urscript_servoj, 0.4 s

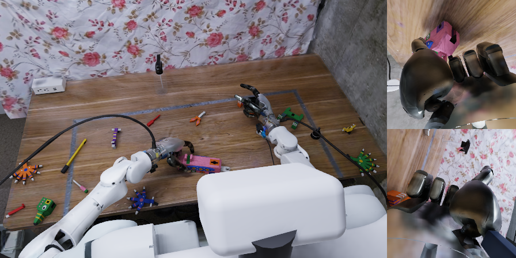R joints -46 -30 -22 -73 37 14 -2, 685 -195 159, 52 82 25, -83 41 37, 95, tips -10 -119 240, -14 -235 238, 9 -149 145, 31 -152 139, 49 -153 126. L joints 44 53 42 -107 27 -4 -14, 467 43 42, -13 -48 -87, 96 -27 0, 71, tips -40 132 229, -42 217 226, -17 158 128, 3 162 122, 21 171 111. Camera -174 120 1060, 61 -9 -78, -15 -99 0
servoj([-0.8055, -0.5214, -0.3833, -1.2813, 0.6403, 0.2462, -0.0310]) # right
rq_move(0) # right
set_thumb([-0.010, -0.119, 0.240]) # right
set_index([-0.014, -0.235, 0.238]) # right
set_middle([0.009, -0.149, 0.145]) # right
set_ring([0.031, -0.152, 0.139]) # right
set_little([0.049, -0.153, 0.126]) # right
servoj([0.7704, 0.9241, 0.7320, -1.8716, 0.4700, -0.0721, -0.2368]) # left
rq_move(64) # left
set_thumb([-0.040, 0.132, 0.229]) # left
set_index([-0.042, 0.217, 0.226]) # left
set_middle([-0.017, 0.158, 0.128]) # left
set_ring([0.003, 0.162, 0.122]) # left
set_little([0.021, 0.171, 0.111]) # left

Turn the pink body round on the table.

servoj([0.7666, 0.9124, 0.7423, -1.8583, 0.4788, -0.0790, -0.2336]) # left
rq_move(169) # left
set_thumb([-0.037, 0.142, 0.229]) # left
set_index([-0.037, 0.205, 0.226]) # left
